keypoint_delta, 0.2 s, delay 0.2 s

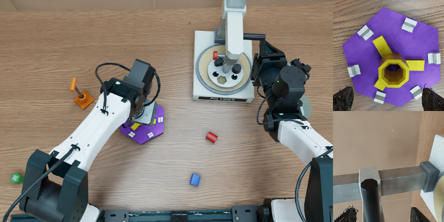R 273 710 434, -10 20 97, 0 98 -20, 46. L -81 810 275, 2 99 16, 98 1 -21, 62. Camera 903, 1 94 33, 100 -1 0

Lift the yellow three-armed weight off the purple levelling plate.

R498491507499497498498489503 L503499503499500501508502499
